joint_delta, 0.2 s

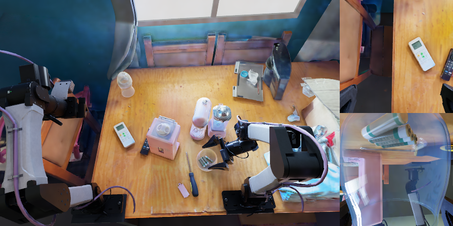R joints -1 90 33 -50 -61 72, 163 -157 87, -12 88 -47, -99 -13 1, 90. L joints 14 75 90 -80 6 10, 272 347 303, 43 -1 -90, 3 -100 2, 90. Camera -120 -10 861, 55 1 -83, -3 -100 -3

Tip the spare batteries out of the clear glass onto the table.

R500507498516500502498
